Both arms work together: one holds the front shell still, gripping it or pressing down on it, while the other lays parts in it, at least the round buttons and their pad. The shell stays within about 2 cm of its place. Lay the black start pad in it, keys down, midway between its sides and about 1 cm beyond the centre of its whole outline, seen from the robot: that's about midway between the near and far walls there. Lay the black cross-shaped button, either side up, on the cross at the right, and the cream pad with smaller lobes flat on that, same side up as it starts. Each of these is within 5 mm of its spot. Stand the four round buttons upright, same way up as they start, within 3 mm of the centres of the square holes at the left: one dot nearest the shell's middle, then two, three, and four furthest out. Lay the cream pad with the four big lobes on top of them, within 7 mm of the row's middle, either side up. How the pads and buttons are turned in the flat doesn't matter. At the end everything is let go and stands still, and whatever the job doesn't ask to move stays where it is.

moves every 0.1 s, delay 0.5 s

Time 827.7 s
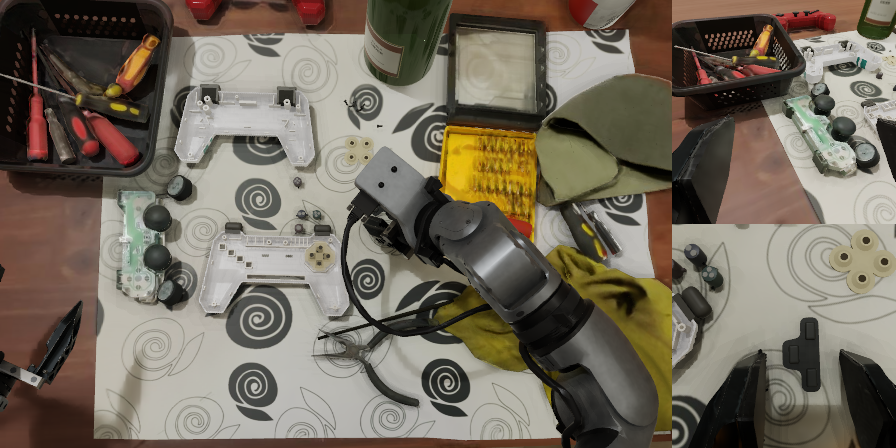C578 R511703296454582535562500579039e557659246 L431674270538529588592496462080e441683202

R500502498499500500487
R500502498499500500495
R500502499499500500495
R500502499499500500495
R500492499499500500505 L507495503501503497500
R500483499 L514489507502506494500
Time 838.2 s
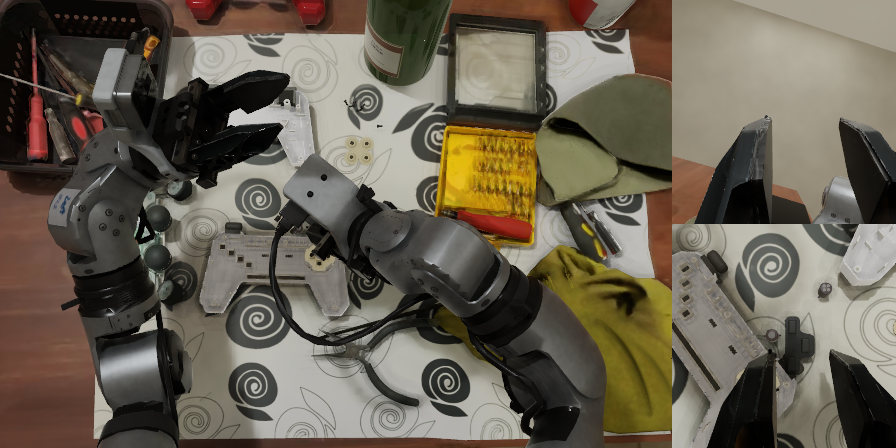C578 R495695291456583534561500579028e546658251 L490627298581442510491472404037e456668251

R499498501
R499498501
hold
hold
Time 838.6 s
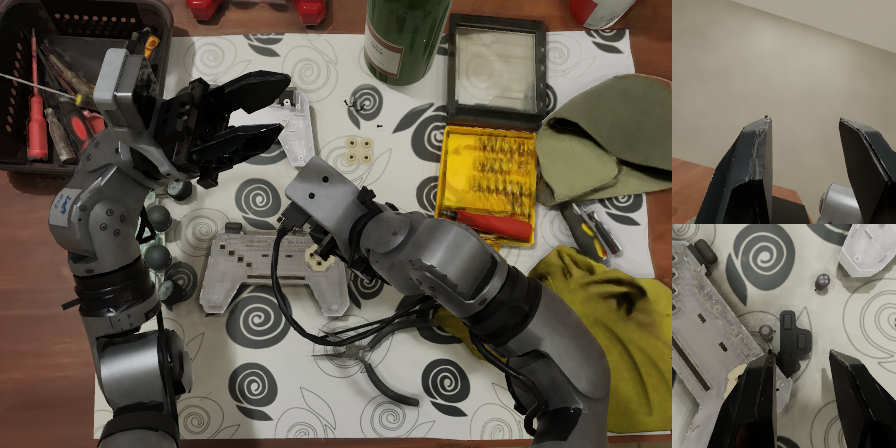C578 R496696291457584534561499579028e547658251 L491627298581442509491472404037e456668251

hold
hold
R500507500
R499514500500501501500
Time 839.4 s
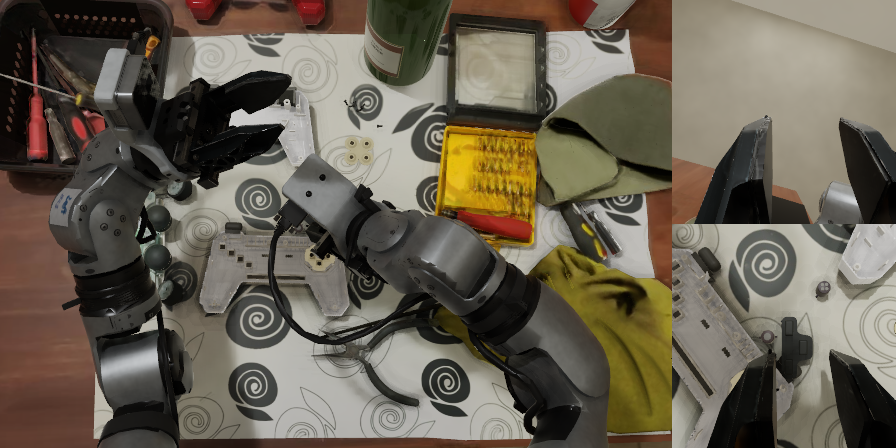C578 R495696292456583534561500579028e547657252 L491627298581442509491472404037e456668251

R500502500
R500502499
hold
R500502499
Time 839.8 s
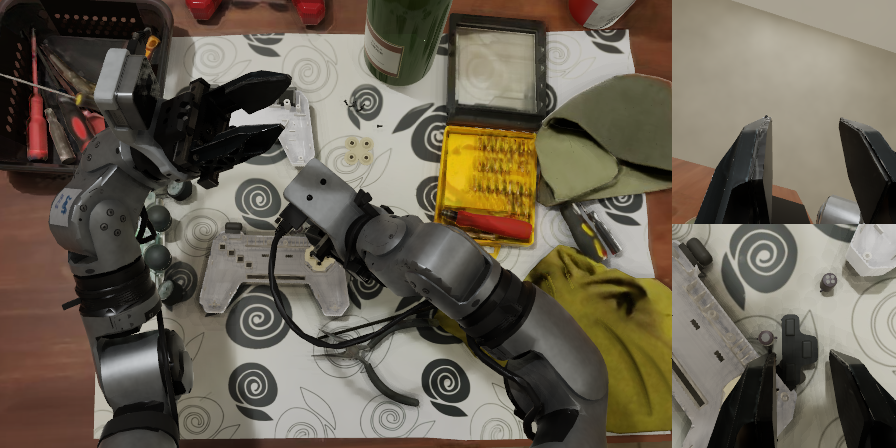C578 R494700292456583535563501578028e547659251 L491627298581442509491472404037e456668251

hold
hold
hold
hold
R499500500500500500485
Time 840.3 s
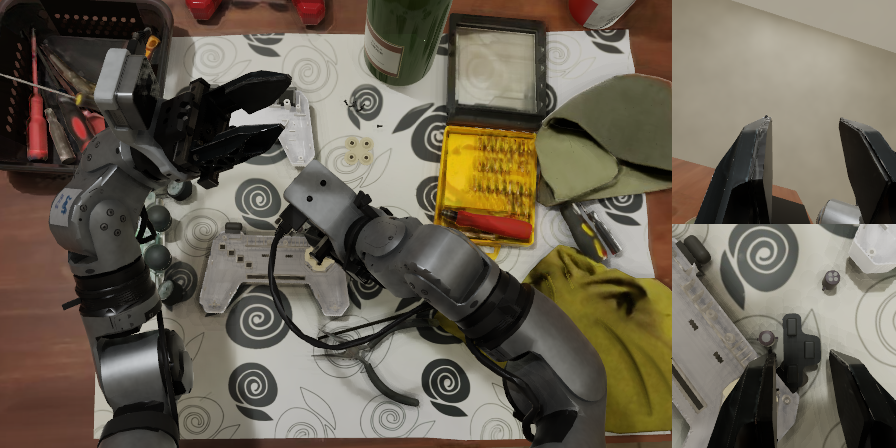C578 R494701292456583535563501578028e547660250 L491627298581442509491472404037e456668251

R499500500500500500485
R500500500500500500492
R501500500500500500495
R501500501500500500495
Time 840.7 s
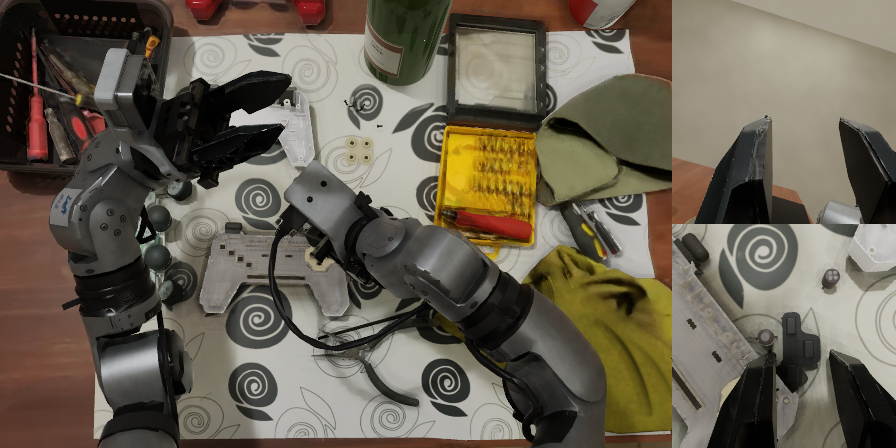C578 R494701292456583535563501578028e547660250 L491627298581442509491472404037e456668251

R501500501500500500495
R501491500500500500505
R501481500
R500464501502499508500
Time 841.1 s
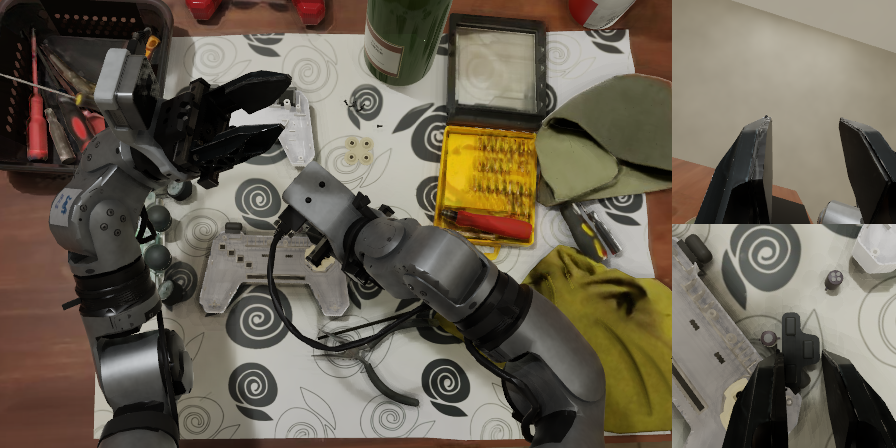C578 R494701291456582535563501578020e547660250 L491627298581442509491472404037e456668251

R499452501503497517500
R500445501506495527500
R497443500507493534500
R496441501509493538500
R496439502510493539500
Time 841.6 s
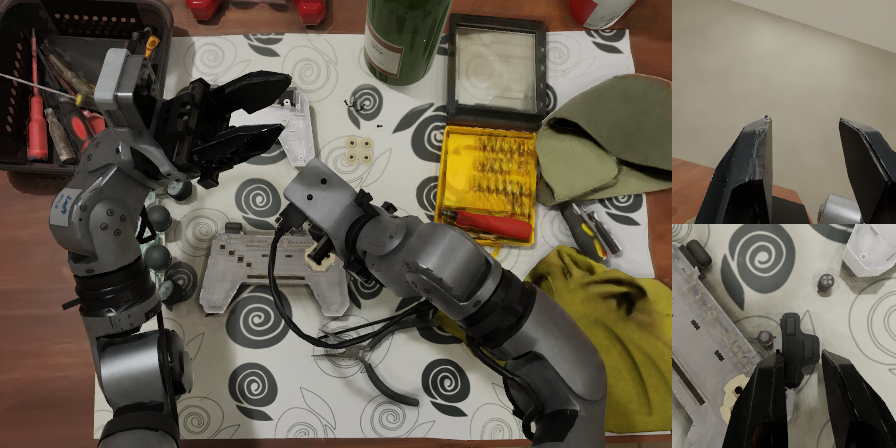C578 R495697292456582536563500578020e548659250 L491627298581442509491472404037e456668251

R499439504511493538500
R501438505512494537500
R504439506511495537500
R506441506510495537500
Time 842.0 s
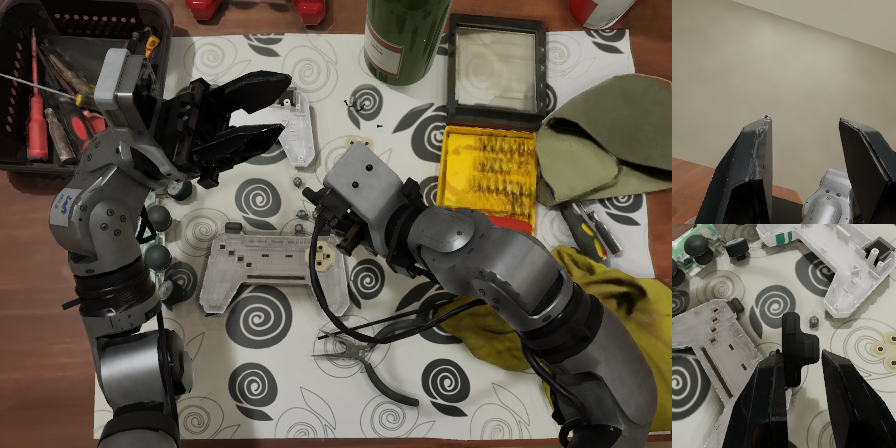C578 R496681293432563538558514580020e557658247 L491627298581442509491472404037e456668251

R507441505510495538500
R508442504510495538500
R509446503508495535500
R510450503507496531500
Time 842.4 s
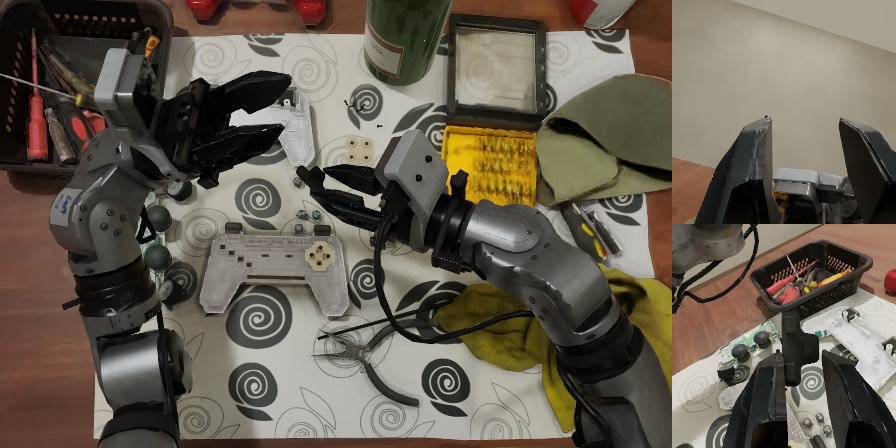C578 R495662293409522537542527587020e562662241 L491627298581442509491472404037e456668251

R508460502506497523500
R506470501504498518500e483503506
R504483500502498510500e489503503
R502492500501499504500
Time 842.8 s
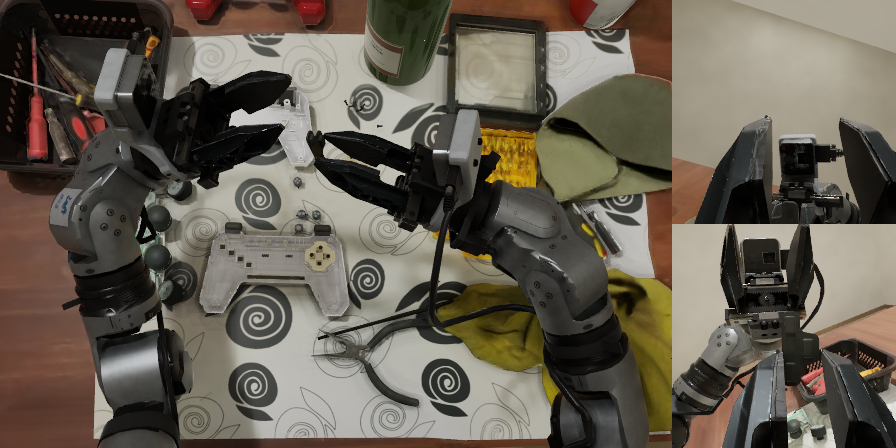C578 R497643295408476531523530593020e557666240 L491627298581442509491472404037e456668251

R500498499
R498499498
R498498498
R498498498
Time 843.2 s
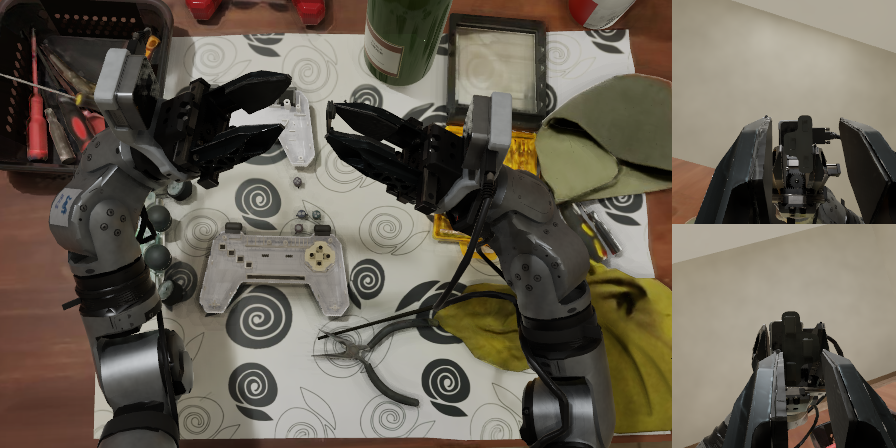C578 R499631296417450526512529595020e552668242 L491627298581442509491472404037e456668251

R498498498
R499498498
R499499498
hold
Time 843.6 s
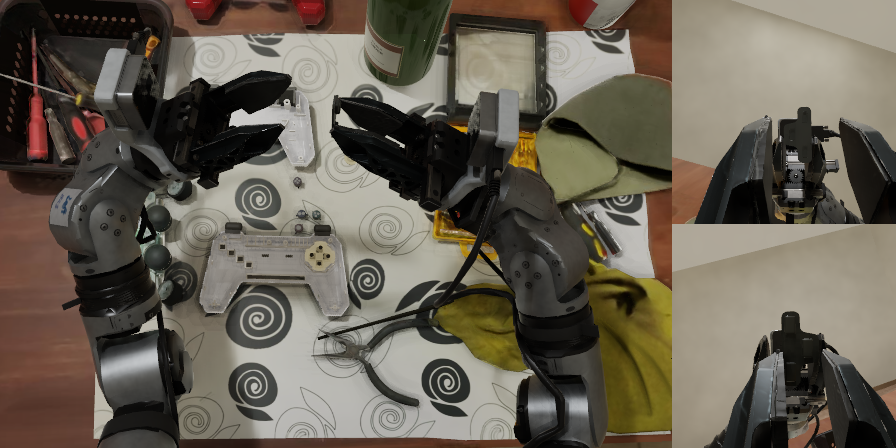C578 R500630296418449526512528595020e551668243 L491627298581442509491472404037e456668251

hold
hold
hold
L510499499500502502500
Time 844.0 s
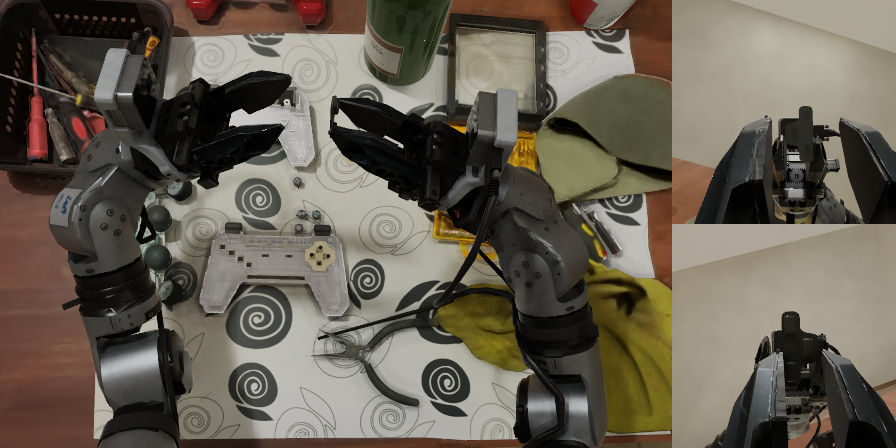C578 R499629296418449525512528595020e551668243 L491627298581442509491472404037e456668251

L520498499500505504500
L523498498500504503500
L521499498
L513499499
L506500499
hold
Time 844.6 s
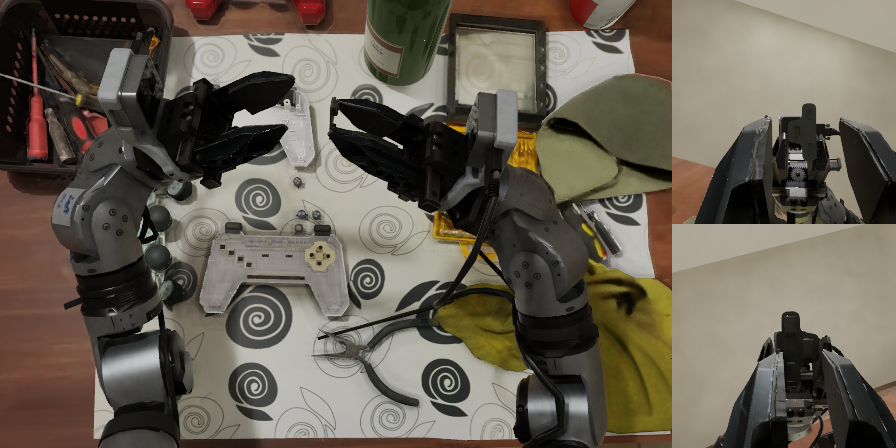C578 R499629296418449525511528595020e551668243 L492627298581442508490472404037e457668251

hold
hold
hold
L500499500500500501476
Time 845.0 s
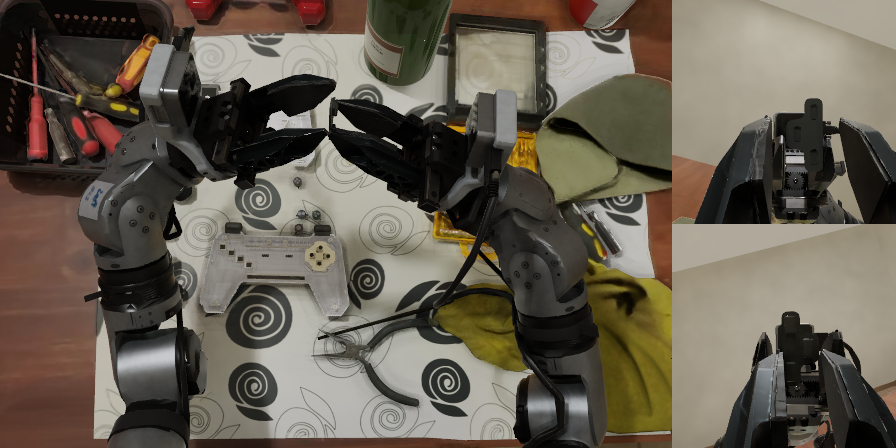C578 R499629296418449525511528595020e551668243 L499627297582444506487471405037e460668251

L500499500500500501476
L500500500500500501488
L500500501500500500494
L500499500500500500494
